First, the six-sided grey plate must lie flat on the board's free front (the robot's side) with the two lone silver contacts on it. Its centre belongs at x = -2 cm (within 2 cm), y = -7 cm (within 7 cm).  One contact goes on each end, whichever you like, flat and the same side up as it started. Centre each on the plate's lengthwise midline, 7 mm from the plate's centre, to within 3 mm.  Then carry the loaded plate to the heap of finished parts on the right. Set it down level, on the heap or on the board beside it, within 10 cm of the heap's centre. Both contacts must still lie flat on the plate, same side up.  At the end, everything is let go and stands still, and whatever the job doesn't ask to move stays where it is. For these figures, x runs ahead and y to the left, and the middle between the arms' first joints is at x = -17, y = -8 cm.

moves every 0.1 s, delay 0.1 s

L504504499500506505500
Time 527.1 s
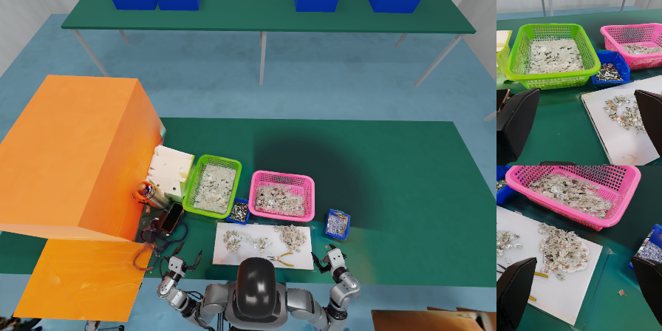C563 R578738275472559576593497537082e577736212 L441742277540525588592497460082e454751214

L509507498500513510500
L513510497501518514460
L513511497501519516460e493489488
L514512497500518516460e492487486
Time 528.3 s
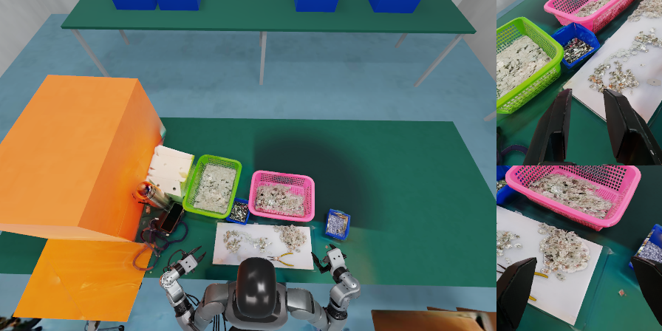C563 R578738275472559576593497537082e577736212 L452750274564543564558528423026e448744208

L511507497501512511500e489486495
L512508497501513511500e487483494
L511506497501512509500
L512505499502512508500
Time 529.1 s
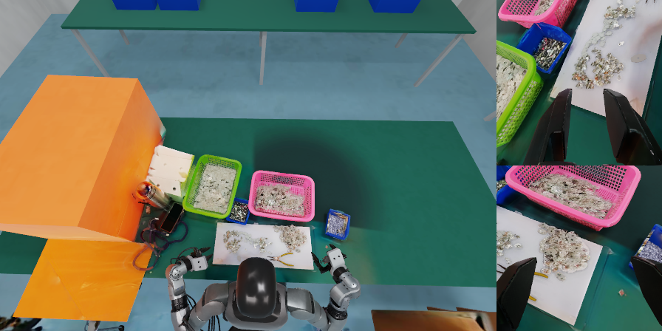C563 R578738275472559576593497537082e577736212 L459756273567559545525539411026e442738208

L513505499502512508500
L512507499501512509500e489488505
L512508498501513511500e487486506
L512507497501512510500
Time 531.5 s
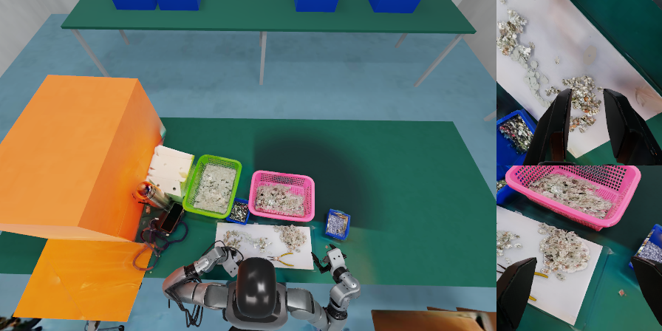C563 R578738275472559576593497537082e577736212 L482772268530596502424525440026e430729242

L506508498500511510500e508508524
L503510496499511511500e508504523
L501510497499511512500
L505509497500511510500
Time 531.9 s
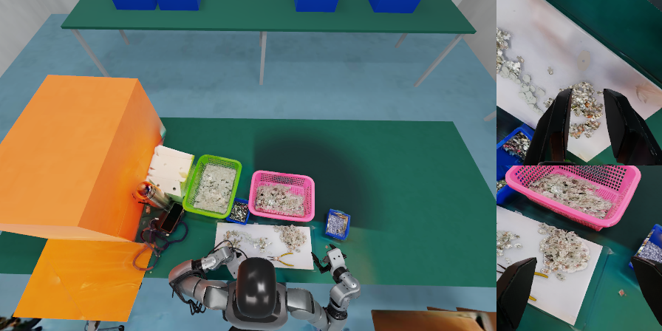C563 R578738275472559576593497537082e577736212 L485774267518598498414515452026e434732250

L502508498501511510500
L502507500501510510500e510497523
L503506501501510510500e511492527
L501506499500508508500
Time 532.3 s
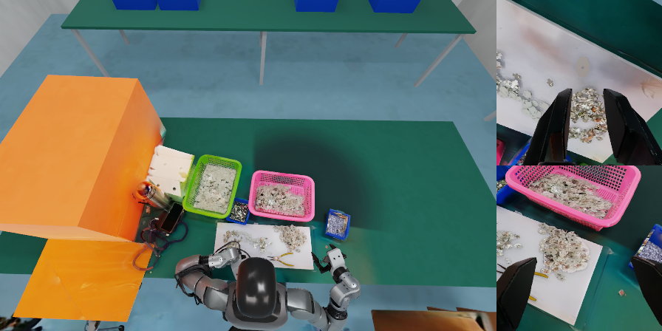C563 R578738275472559576593497537082e577736212 L487777267507600498407506465026e438735256

L501507497499504504500
L501506499
L503504502e503494509
L503504503e503492511
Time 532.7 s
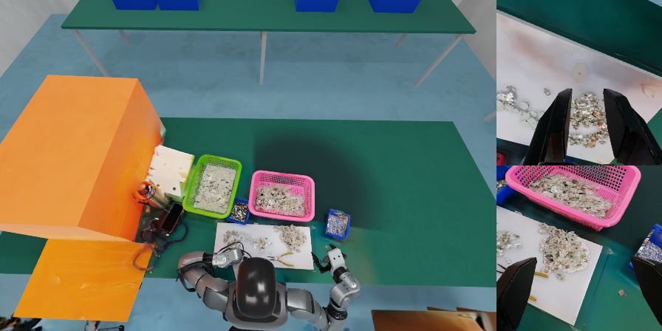C563 R578738275472559576593497537082e577736212 L487779266502600496405500470026e440734261

L502502502
L502504499
L503503502
L503503503e503494509
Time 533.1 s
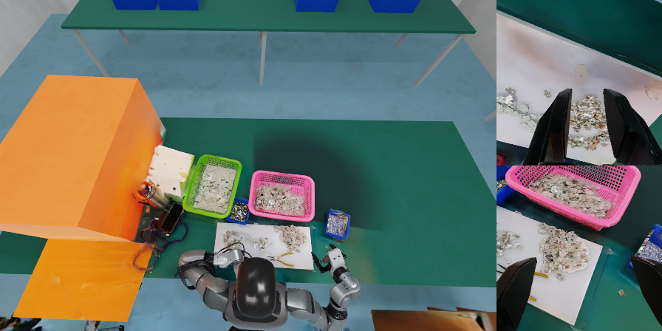C563 R578738275472559576593497537082e577736212 L488780266501600497405500470026e441733262

L503503503e504492510
L501502502
L501503499
L502503502
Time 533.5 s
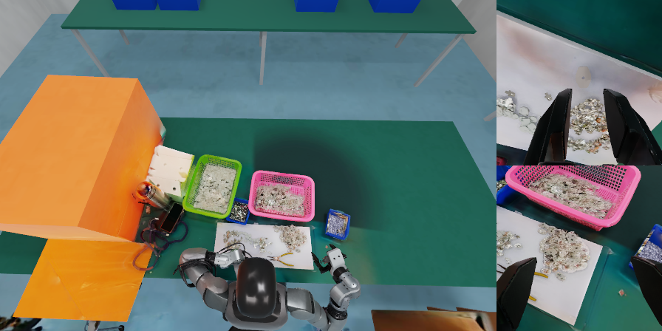C563 R578738275472559576593497537082e577736212 L488782266501600497405500470026e442731265

L502504503
L502503503e503494507
L502501503e503493507
L501500503
